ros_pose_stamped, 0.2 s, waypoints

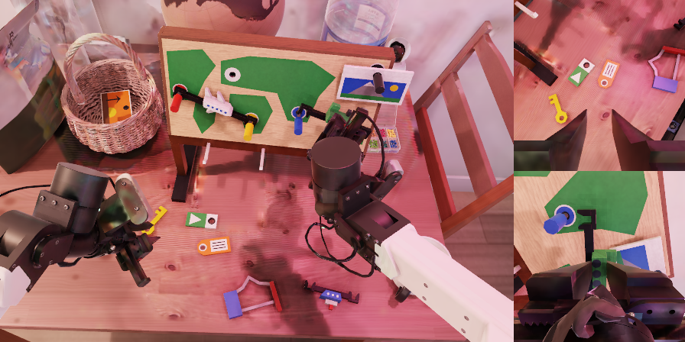R 440 -145 284, 96 -14 -25, 20 -33 92, 16. L 274 152 200, 37 -43 -82, -84 -53 -10, 23. Camera 0 4 849, 52 -3 -85, -1 -100 3
right_pose: {position: {x: 0.4399, y: -0.1448, z: 0.2840}, orientation: {x: 0.669, y: 0.423, z: 0.466, w: 0.396}}
right_gripper: {position: 0.0159}
left_pose: {position: {x: 0.2744, y: 0.1522, z: 0.2002}, orientation: {x: 0.829, y: -0.474, z: 0.280, w: 0.097}}
left_gripper: {position: 0.0229}

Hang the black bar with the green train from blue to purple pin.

right_pose: {position: {x: 0.4455, y: -0.1439, z: 0.2787}, orientation: {x: 0.669, y: 0.423, z: 0.466, w: 0.396}}
right_gripper: {position: 0.0000}
left_pose: {position: {x: 0.2742, y: 0.1521, z: 0.2003}, orientation: {x: 0.828, y: -0.475, z: 0.282, w: 0.098}}
left_gripper: {position: 0.0236}
